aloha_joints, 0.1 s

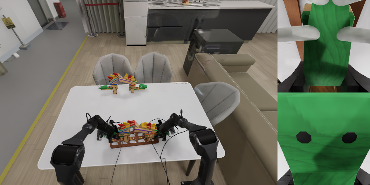R joints 10 114 -65 41 50 68, 336 -122 32, -3 50 -86, -100 -7 -1, 31. L joints -6 103 -63 -38 55 -79, 321 145 85, 3 -49 -87, 100 7 0, 31. Camera -68 23 907, 69 -3 -72, -5 -100 0
[-0.101, 1.793, -1.092, -0.657, 0.959, -1.370, 0.39, 0.174, 1.985, -1.137, 0.715, 0.871, 1.184, 0.39]

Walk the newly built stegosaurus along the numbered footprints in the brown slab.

[-0.167, 1.814, -1.113, -0.656, 0.927, -1.428, 0.00, 0.174, 1.985, -1.137, 0.715, 0.871, 1.184, 0.00]
